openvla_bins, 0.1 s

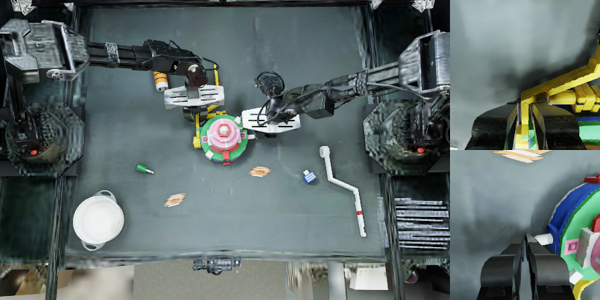R 89 -40 1016, -26 26 93, -96 0 -27, 0. L -75 -75 1023, 3 52 85, 100 -8 1, 6. Camera 990, 0 -24 -97

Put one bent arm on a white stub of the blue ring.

128 128 128 128 128 128 0 128 128 128 128 128 128 76
